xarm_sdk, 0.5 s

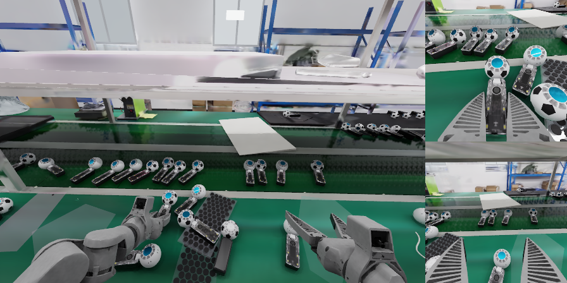R 212 -260 206, 93 -1 -38, -2 -100 -2, 119. L 331 223 37, 76 -9 -64, -11 -99 0, 44. Base. Camera -118 23 632, 87 1 -49, 2 -100 2
right.set_servo_cartesian([212.0, -259.9, 205.7, -176.5, -67.9, -4.2])
right.set_gripper_position(843)
left.set_servo_cartesian([330.5, 222.7, 36.9, 179.8, -49.9, -6.4])
left.set_gripper_position(312)
base.move(0.0, 0.0, 0.0)

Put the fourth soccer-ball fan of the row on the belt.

right.set_servo_cartesian([211.9, -259.9, 205.8, -176.5, -67.9, -4.2])
left.set_servo_cartesian([353.7, 222.6, 97.5, 180.0, -49.8, -6.6])
left.set_gripper_position(0)
base.move(-0.3, 0.0, 0.0)
